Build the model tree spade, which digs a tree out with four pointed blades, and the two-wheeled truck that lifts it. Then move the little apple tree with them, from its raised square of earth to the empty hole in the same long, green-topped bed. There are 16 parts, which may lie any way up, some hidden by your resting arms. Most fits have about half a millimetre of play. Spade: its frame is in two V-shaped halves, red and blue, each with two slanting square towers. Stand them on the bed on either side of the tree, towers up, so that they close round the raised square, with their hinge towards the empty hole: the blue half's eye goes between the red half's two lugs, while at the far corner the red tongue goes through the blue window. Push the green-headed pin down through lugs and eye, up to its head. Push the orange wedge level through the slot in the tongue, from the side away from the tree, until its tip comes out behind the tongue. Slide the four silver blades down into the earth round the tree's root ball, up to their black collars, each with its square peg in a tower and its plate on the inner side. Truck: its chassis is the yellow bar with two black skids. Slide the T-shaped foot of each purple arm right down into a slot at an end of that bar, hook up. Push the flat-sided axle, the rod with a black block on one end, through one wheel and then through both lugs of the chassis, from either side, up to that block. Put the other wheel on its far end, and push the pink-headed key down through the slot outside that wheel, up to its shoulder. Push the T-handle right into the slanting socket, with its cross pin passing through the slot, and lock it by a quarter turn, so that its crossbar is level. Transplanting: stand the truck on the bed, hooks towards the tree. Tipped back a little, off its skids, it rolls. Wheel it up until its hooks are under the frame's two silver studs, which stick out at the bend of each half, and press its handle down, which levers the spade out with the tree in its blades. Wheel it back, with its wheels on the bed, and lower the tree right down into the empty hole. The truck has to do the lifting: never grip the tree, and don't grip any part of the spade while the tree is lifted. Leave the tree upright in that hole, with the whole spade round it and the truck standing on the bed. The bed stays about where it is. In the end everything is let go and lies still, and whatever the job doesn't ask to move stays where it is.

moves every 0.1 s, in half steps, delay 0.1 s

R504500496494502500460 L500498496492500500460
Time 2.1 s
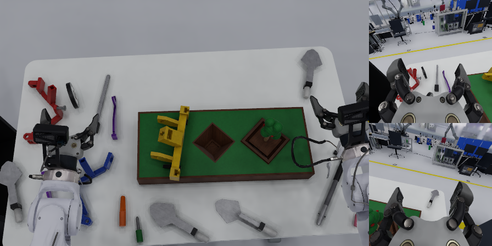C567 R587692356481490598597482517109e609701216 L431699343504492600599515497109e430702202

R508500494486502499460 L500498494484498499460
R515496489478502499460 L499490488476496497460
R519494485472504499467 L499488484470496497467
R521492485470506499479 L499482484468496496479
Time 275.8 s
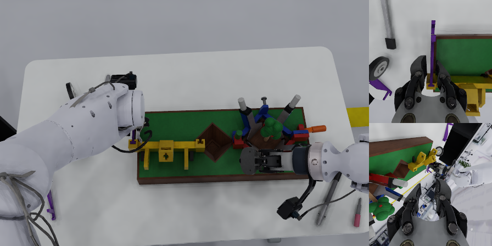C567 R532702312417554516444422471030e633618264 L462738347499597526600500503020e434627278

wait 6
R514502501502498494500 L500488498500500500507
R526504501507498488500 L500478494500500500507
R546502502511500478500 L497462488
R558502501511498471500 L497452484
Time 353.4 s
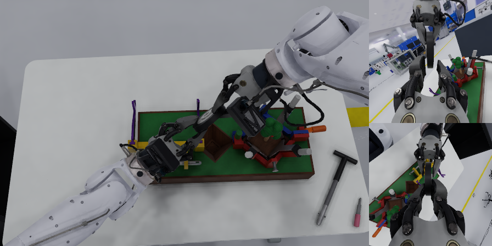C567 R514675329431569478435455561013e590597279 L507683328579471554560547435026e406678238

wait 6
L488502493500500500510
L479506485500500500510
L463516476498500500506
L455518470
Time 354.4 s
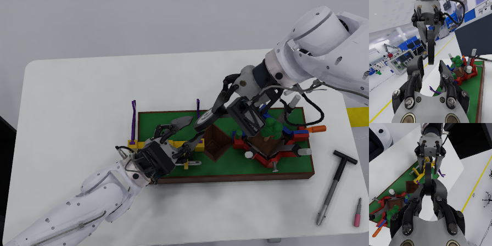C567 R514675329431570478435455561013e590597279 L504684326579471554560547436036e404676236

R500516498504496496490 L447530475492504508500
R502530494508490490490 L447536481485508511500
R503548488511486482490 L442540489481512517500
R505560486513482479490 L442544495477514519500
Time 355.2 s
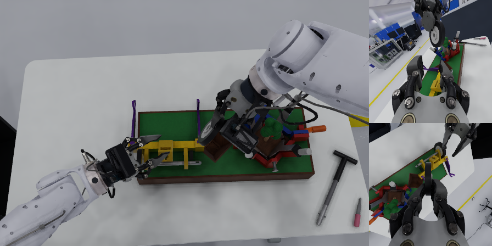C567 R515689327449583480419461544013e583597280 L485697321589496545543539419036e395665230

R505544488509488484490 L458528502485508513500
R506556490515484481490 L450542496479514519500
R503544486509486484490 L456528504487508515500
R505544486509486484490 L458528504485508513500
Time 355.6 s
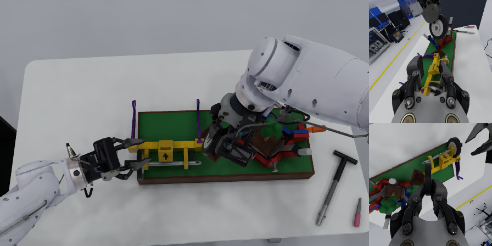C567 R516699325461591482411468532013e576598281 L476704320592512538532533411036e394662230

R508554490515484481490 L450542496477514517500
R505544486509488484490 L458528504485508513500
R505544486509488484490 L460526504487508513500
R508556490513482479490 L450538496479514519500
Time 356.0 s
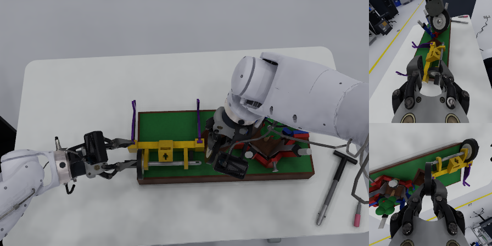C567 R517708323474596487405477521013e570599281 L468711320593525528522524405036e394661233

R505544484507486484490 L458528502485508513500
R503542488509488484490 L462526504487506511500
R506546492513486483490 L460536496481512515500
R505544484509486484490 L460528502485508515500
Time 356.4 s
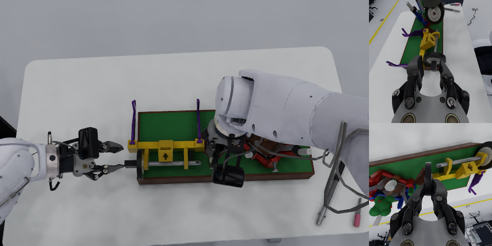C567 R518717322487599494401488509013e563602281 L459718319591538516511514402036e396660237

R502536490507490486490 L470524505487506511500
R498532494507492488490 L476526501488508509500
R496528494506492490490e496522510 L478526499489508512500
R498520496504492492490e505520512 L480520499492504510500
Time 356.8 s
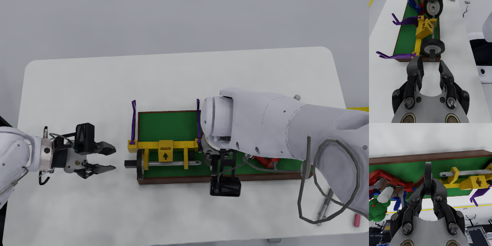C567 R518725320497600499400497501013e557605281 L454723319589545507505505400036e398657244

R492512494 L486514497494502506500
R492506498502498498490 L498510498
R490504500 L506510498498502502500
R484504497e508516508 L508512500e507486518
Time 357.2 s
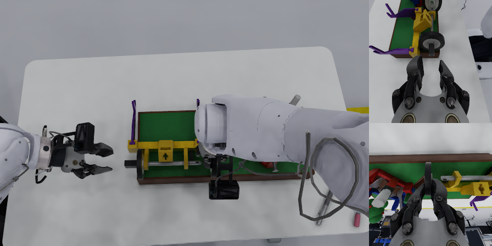C567 R517727320500600501400500498013e558607282 L452726319587548504503502400036e399655248

R486504499e511518513 L508512498498502504500e507482520
R484504499500500500490 L502512496498502506500
R492502500 L502504498
hold
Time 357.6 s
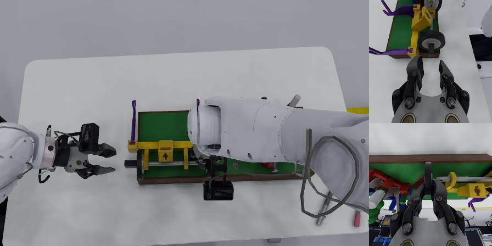C567 R514728320501600502400501498013e558610283 L454728319587550503503501400036e400653251

hold
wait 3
L506504500
L512506501
L512506499
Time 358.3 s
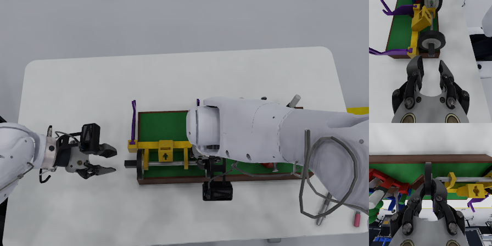C567 R514728320501600502400501498013e558610283 L454728319586550503503501400036e401653251

L512506499
L512508501e509488516
L512508499e509484520
L508508496
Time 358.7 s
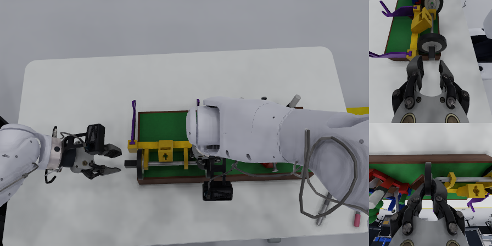C567 R514728320501600502400501498013e558610283 L457729319587550503503501400036e401652252

L510508498
L512506501
L510508498
L512508499e509492514
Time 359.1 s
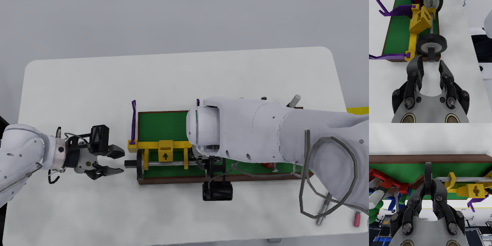C567 R514728320501600502400501498013e558610283 L459731319586550503502501400036e402651254

L512506499e509488516
L510506496
L510508498
L510506498
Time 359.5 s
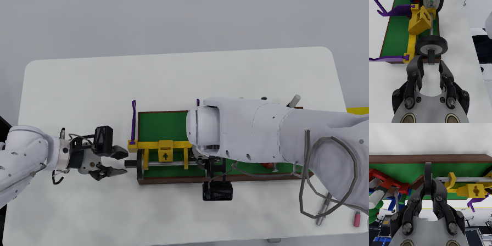C567 R514728320501600502400501498013e558610283 L461732319587550503503501400036e404650256

L510508498
L512508501e511494515
L512506501e511492517
L502504498
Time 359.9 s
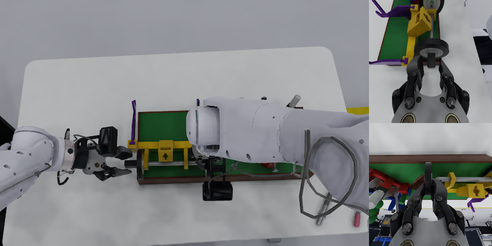C567 R514728320501600502400501498013e558610283 L463733319587550503503501400036e405650257

hold
hold
hold
L502500500500500500464
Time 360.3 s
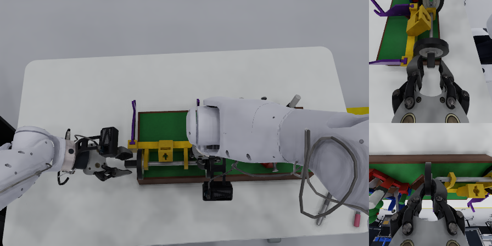C567 R514728320501600502400501498013e558610283 L463734319586550503502501400036e405649258

L502500500500500500464
L500500500500500500478
L500500500500500500484
L500500500500500500484
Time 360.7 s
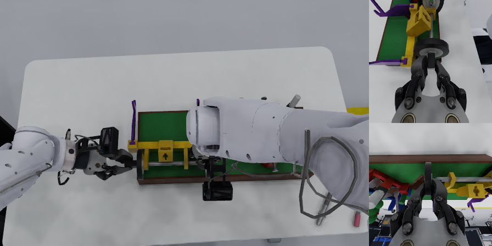C567 R514728320501600502400501498013e557610283 L463734319587550503502501400017e405649258

L500500500500500500484
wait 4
R494500500
R490500500
R486500499
R486500497
R488500497e510514508
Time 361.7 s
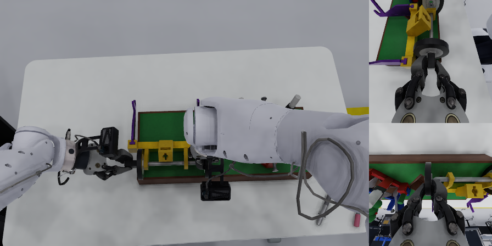C567 R513728320501600502400501498013e557610283 L463734319587550503502501400017e405649258

R488500499e512516511
R486500501
R488498499
R486498499
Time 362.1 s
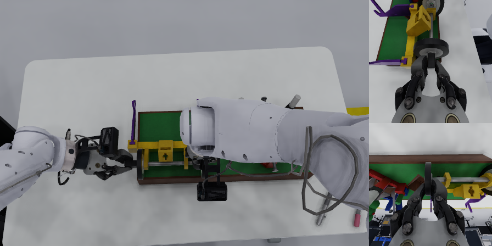C567 R511728319501600502400501498013e558612284 L463734319587550503502501400017e405649258

R482500499
R486500499
R488500499
R486500499
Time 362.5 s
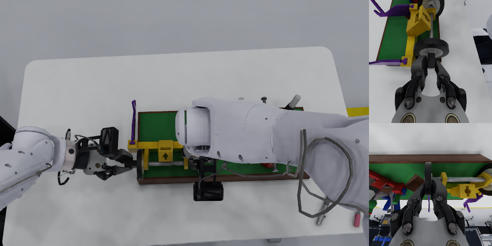C567 R509728320501600502400501497013e556613284 L463734319587550503502501400017e405649258

R486500497
R486500497e502512504
R484500499e500514504
R486500499
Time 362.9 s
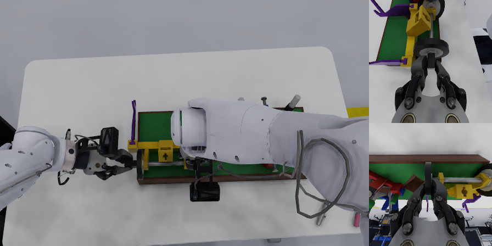C567 R507728319502600502400502497013e556614284 L463734319587550503502501400017e405649258

R488498499
R484498499
R486500499
R490500500
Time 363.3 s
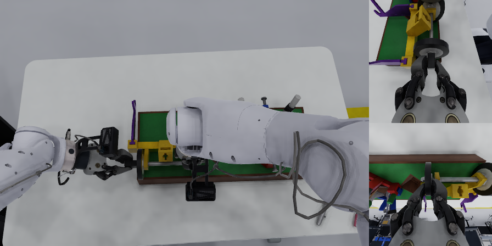C567 R504728319501600502400501498013e555615284 L463734319587550503502501400017e405649258

R492500500
R490500500
R490500498
R490498498
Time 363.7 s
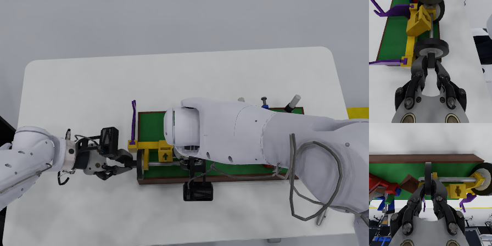C567 R503728319501600502400501498013e554616284 L463734319587550503502501400017e405649258

R490498500
R490498500
R490500500
R490500500
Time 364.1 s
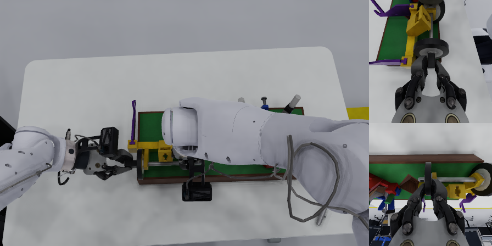C567 R503728319502600502400502498013e553616284 L463734319587550503502501400017e405649258

R490498500
R500500500500500500490
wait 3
R498500500500500500514 L500500500500500500514
R498500500500500500514 L500500500500500500513
R500500500500500500512 L500500500500500500511
hold
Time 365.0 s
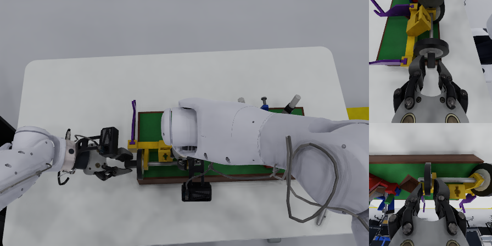C567 R503728319502600502400502498025e553616284 L463734319587550503502501400028e405649258

hold
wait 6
R500486500 L488494499
R500472500 L476486499
R500456498 L462478500
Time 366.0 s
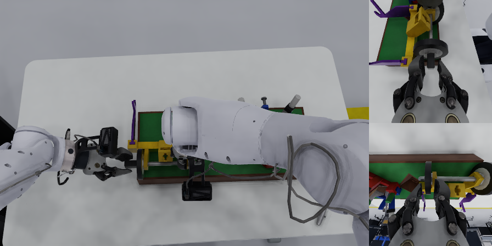C567 R503726319502600502400502498026e554615283 L463733319587550502502501400029e405649257

R502448496 L454472500
R527462489494500500500 L484462493504496502500
R553482480488500497500 L519456489508494502500e471456471
R569500477486500495500 L553452482510498498500e475458471
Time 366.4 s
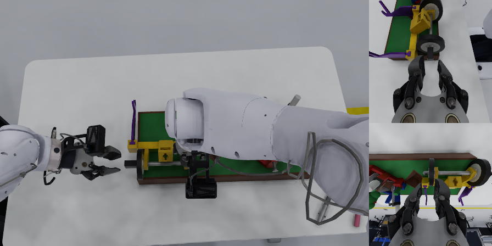C567 R507718318503600499400502498026e557609282 L458726318586551505504503400029e401645253

R569508477486500495500 L559460479510498500500
R571514477486502495500 L561462477510496500500
R545510486492502498500 L541472486506498500500
R545508484490502498500e510490498 L541472488506500500500
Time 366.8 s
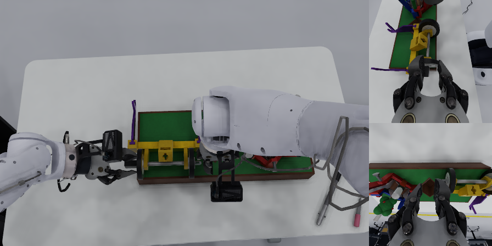C567 R520720313505599489400505498026e564606283 L469719314585551510506509401029e396638248

R557510479486502497500e514488499 L549470486510496502500
R575512480486504495500 L563460481510496500500
R549508486492502498500 L543472486506498498500
R547508484490502498500 L541472486508498500500
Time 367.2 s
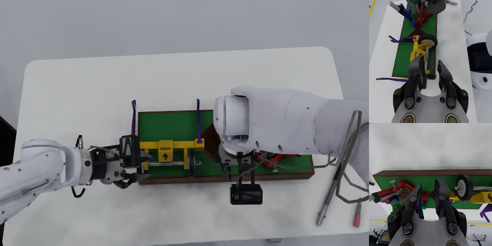C567 R531722310506598481400506500026e568604283 L479713312585551515509515402029e394636244

R557510477486504499500 L549470486510496502500
R571512477486506499500 L565460479510498500500
R547510482490504500500 L541474486506498500500
R547508482490504500500 L541474486506498500500
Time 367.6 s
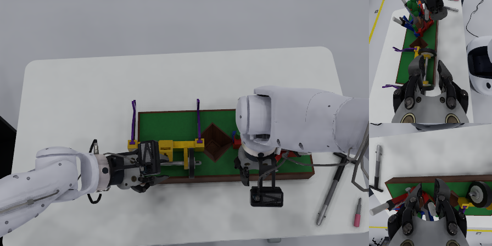C567 R542723306506596473400506502026e575604284 L489707309583551520511521403029e394635243

R557510479486506501500 L549468488508494500500
R573512477484508499500 L563460479510498500500
R547510484490506500500 L543474484506500500500
R547510484490506502500 L543474484506498500500e502508504
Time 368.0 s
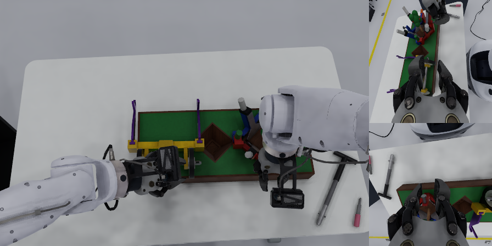C567 R553725302504593464400506506026e581605285 L499701306582550526513527405029e394634244

R559510481488508503500e524506501 L551470486510494502500e504508508
R575514482486510501500e528508501 L563462477510498500500
R549508486490506500500 L543476482
R548510492492508502500 L541476484506498500500
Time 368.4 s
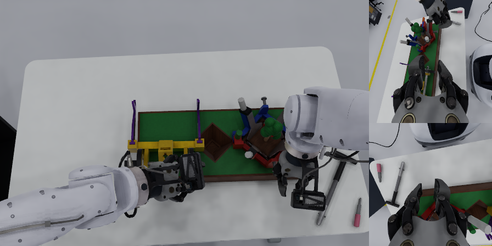C567 R564727299500590457401505510026e586606285 L509696303581550531515533407029e396634246

R558512493490510504500 L551470486510496502500
R576516492488512501500 L565462477510500500500
R548510494492508502500 L541474486506498500500
R548512498494508502500 L531482487504498500500
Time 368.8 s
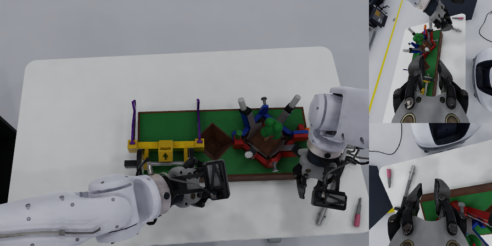C567 R576729298495587451401504516026e593609285 L518690300580548536517538409029e399633252

R558514499494508504500 L532482492506498500500
R576518500494510504500 L539478486506500500500e519506525
R548512498496508502500 L524486491e511508515
R548514502496506500500 L510492494
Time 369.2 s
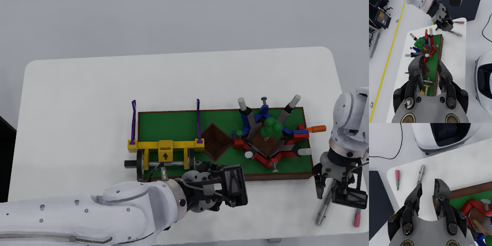C567 R587731298489585448402501522026e599613285 L525686298579547539518542411029e402633256

R558516507496506504500
R574520508498510502500
R548514502498506500500e510520502
R548516506498504500500e506522504
